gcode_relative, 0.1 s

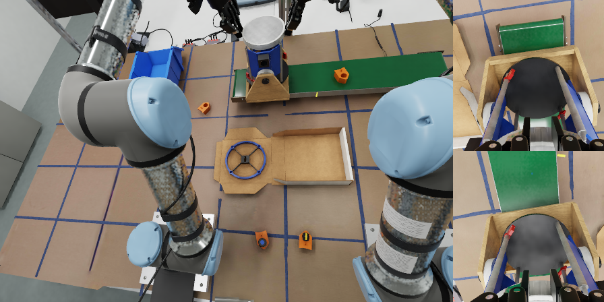R 668 -19 323, 3 30 -95, -99 11 0, 24. L 685 144 322, -3 -30 -95, 100 -10 -1, 25. Camera -2 2 859, 40 24 -89, 9 -97 -22

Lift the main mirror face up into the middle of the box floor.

T1 G91 G1 X-0.4 Y-0.1 Z5.3
T2 G91 G1 X0.1 Y-0.3 Z5.4 A0.0 B0.0 C0.0 S24.4
